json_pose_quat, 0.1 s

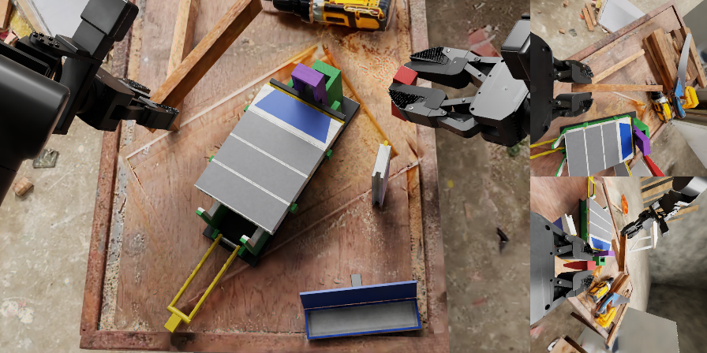R 469 -218 164, 70 57 -42, 63 -77 0, 22. L 582 108 116, 23 -32 -92, -83 -55 -1, 19. Camera 141 -52 849, 36 5 -93, -29 -94 -17
{"right": {"position": [0.469, -0.218, 0.164], "rotation": [0.179, -0.794, -0.285, -0.506], "gripper": 0.022}, "left": {"position": [0.582, 0.108, 0.116], "rotation": [0.090, 0.863, -0.463, 0.182], "gripper": 0.019}}

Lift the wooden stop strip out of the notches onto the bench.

{"right": {"position": [0.469, -0.218, 0.163], "rotation": [0.179, -0.795, -0.285, -0.506], "gripper": 0.006}, "left": {"position": [0.581, 0.087, 0.113], "rotation": [0.082, 0.897, -0.389, 0.193], "gripper": 0.005}}
